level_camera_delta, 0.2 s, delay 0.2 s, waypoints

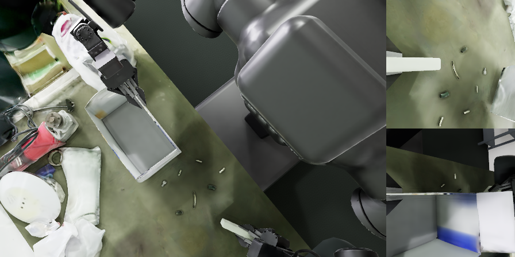R -140 725 187, 49 64 -59, -79 4 -61, 3. L 135 799 -159, -55 79 26, 42 -1 91, 14. Camera 871, 0 99 16, 100 0 0

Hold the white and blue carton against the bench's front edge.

R566502586501503499497 L412501504499511501486
